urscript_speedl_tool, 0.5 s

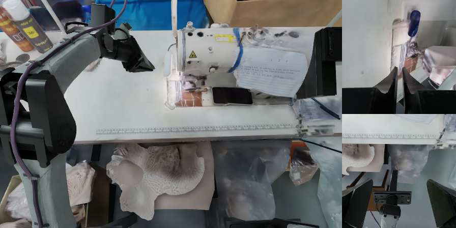R 298 273 187, -3 90 44, 100 1 5, 87. L -68 484 429, 62 67 41, 69 -71 12, 7. Camera 569, 1 90 44, 100 -1 0

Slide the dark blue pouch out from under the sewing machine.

speedl(in_tool([0.000, 0.000, 0.000, 0.00, 0.00, 0.00]), a=5) # right
rq_move(0) # right
speedl(in_tool([0.026, -0.004, 0.091, -0.16, -0.01, -0.08]), a=5) # left
rq_move(255) # left
